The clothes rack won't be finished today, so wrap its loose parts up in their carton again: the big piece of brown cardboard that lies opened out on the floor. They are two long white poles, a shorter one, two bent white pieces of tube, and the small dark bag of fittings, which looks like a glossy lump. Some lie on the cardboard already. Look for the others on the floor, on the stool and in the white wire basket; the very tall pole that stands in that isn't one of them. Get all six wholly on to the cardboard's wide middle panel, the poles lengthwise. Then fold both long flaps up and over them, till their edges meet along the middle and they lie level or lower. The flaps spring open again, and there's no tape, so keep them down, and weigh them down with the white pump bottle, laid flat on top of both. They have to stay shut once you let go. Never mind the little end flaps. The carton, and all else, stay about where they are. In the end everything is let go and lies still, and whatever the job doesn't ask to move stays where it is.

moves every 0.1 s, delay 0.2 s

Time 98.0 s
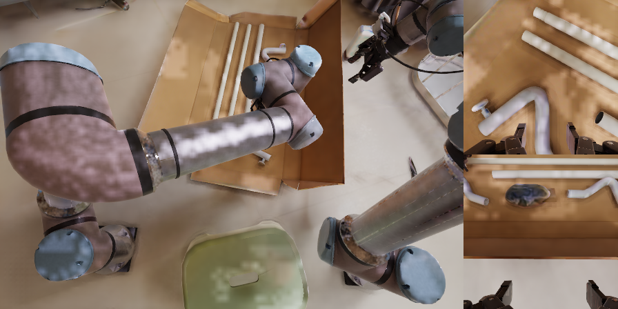C570 R603651389458591506516501599086 L523671340476597491463500593050

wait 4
L495501503499498500500
L482498511497494498500
L461494522493488494500
L437488535490481490500
L412480544487475484500
L391474550484469479500
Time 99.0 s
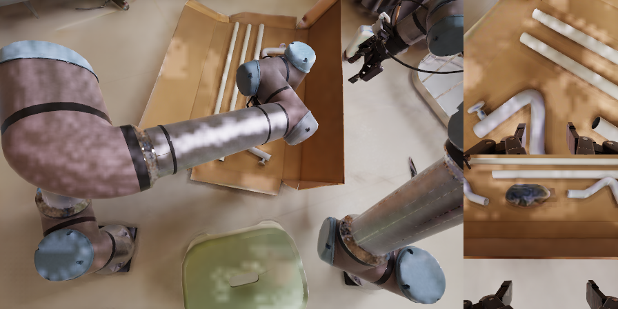C570 R603651389458591506516501599086 L518670343479597486458504590050

L410478539488474482500
L398473538487471479500
L387467534488468475500
L408472526491474480500
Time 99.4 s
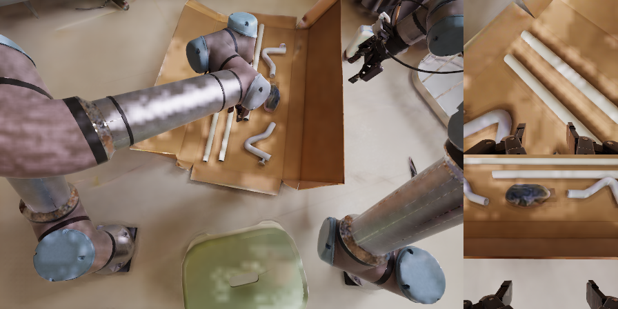C570 R603651389458591506516501599086 L495665354499596472440522577050

L396466524492471476500
L389461519494469473500
L378456514495465469500
L403464509497472475500
